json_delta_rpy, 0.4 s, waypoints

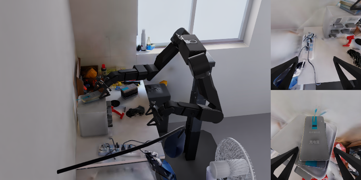R 654 8 251, 71 35 -61, 44 -90 1, 99. L 330 297 229, 83 -4 -56, -4 -100 1, 99. Camera 551 1565 1337, -9 -82 -56, -99 11 0

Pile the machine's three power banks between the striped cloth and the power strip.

{"right": {"position": {"x": 13.4, "y": 4.3, "z": -17.5}, "rotation": {"roll": -0.3, "pitch": 0.8, "yaw": -0.3}}, "left": {"position": {"x": 0.0, "y": 0.1, "z": -0.1}}}
